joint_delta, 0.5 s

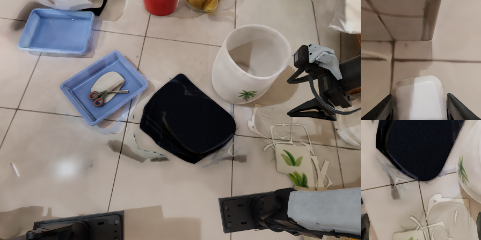R joints -33 101 82 -85 -25 -101, 263 -312 265, 4 46 -89, 91 -38 -15, 98. L joints 84 104 24 28 2 3, 40 559 82, 10 60 -79, 99 -17 0, 48. Camera 115 -1 621, 30 -9 -95, -11 -99 6

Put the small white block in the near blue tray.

R500500500500500500501 L303350442415369338456
